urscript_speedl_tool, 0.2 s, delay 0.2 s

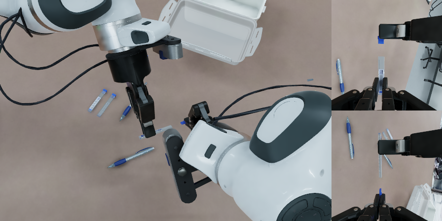R 61 631 275, -29 71 64, -24 -70 67, 4. L -28 626 255, 24 71 -66, 29 -70 -65, 10. Camera 799, 1 90 43, 100 -1 0

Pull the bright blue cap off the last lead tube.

speedl(in_tool([0.001, 0.001, 0.003, 0.00, 0.00, 0.00]), a=5) # right
rq_move(248) # right
speedl(in_tool([0.000, 0.002, 0.000, 0.00, 0.00, 0.00]), a=5) # left
rq_move(229) # left
